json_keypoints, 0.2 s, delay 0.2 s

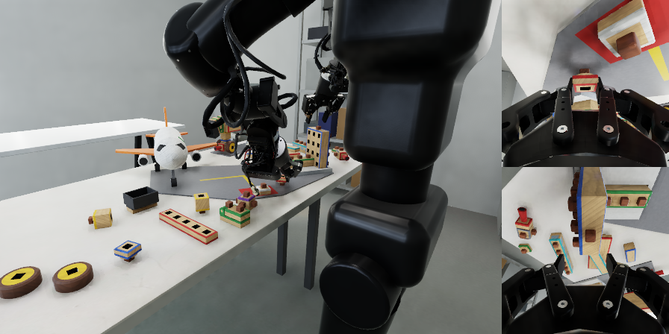R 316 -292 167, 41 -27 -87, 53 85 -1, 62. L 292 -58 29, 23 -68 -70, 95 31 1, 31. Camera -131 587 296, 62 -73 -29, -77 -64 0
{"right": {"points": [266.6, -260.1, 271.6, 293.9, -326.9, 167.4, 337.3, -257.3, 166.4]}, "left": {"points": [265.0, 23.2, 113.5, 316.6, -50.0, 29.7, 268.0, -66.0, 29.3]}}

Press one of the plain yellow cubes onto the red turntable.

{"right": {"points": [266.9, -260.0, 271.7, 293.8, -327.5, 167.5, 337.9, -256.7, 166.4]}, "left": {"points": [264.4, 25.8, 125.6, 301.1, -52.0, 41.3, 281.7, -58.4, 41.2]}}
